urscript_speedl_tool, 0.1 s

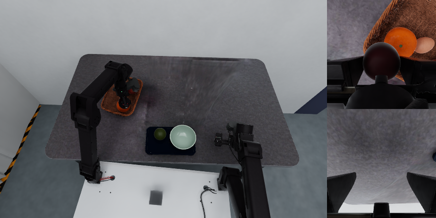R 331 828 340, 8 86 51, -99 0 15, 88. L -204 821 550, -2 100 -7, -33 5 94, 56. Camera 946, 1 85 53, 100 -1 0

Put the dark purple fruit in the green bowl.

speedl(in_tool([0.000, 0.000, 0.000, 0.00, 0.00, 0.00]), a=5) # right
rq_move(0) # right
speedl(in_tool([-0.097, -0.101, 0.014, 0.00, -0.02, 0.03]), a=5) # left
rq_move(121) # left
